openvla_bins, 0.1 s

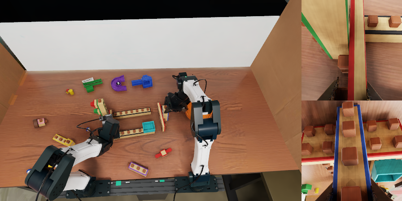R 81 48 1000, -53 54 65, 15 82 -55, 31. L -219 151 1000, -11 -20 97, 99 -14 9, 27. Camera 964, 0 -56 -83

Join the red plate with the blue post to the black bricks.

128 128 128 128 128 128 0 128 128 128 128 128 128 0
